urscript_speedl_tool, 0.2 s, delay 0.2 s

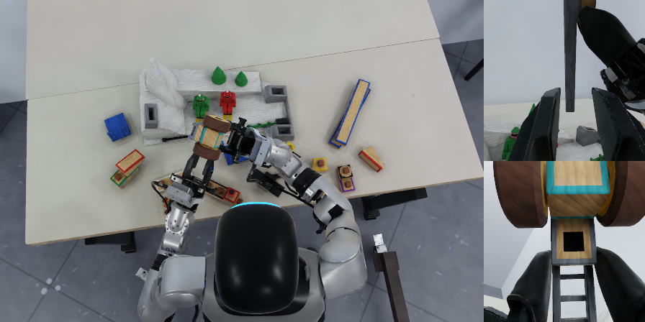R -66 770 309, -82 -57 3, 35 -46 82, 31. L -81 840 287, 35 -45 82, 90 -7 -42, 24. Camera 1013, 0 95 31, 100 0 0

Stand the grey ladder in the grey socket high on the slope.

speedl(in_tool([0.000, 0.000, 0.000, 0.00, 0.00, 0.00]), a=5) # right
rq_move(201) # right
speedl(in_tool([-0.004, -0.013, 0.029, 0.03, 0.01, -0.05]), a=5) # left
rq_move(181) # left
